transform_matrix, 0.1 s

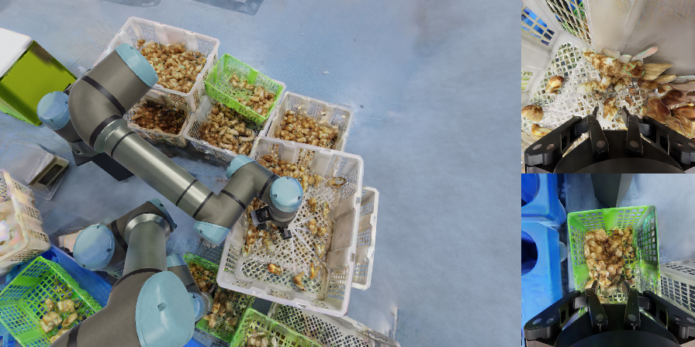R 154 -502 158, 0 0 -100, 84 54 0, 55. L 494 -400 382, 0 -1 -100, 20 98 0, 50. Camera 348 -548 1290, 18 34 -92, 89 -46 0
right matrix: -0.543 0.840 0.000 0.154 0.840 0.543 0.001 -0.502 0.001 0.001 -1.000 0.158; gripper: 0.055
left matrix: -0.980 0.197 0.002 0.494 0.197 0.980 -0.005 -0.400 -0.003 -0.005 -1.000 0.382; gripper: 0.050

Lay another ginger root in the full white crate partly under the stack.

right matrix: -0.543 0.840 0.000 0.154 0.840 0.543 0.002 -0.502 0.002 0.001 -1.000 0.158; gripper: 0.054
left matrix: -0.981 0.195 0.002 0.494 0.195 0.981 -0.004 -0.400 -0.002 -0.003 -1.000 0.367
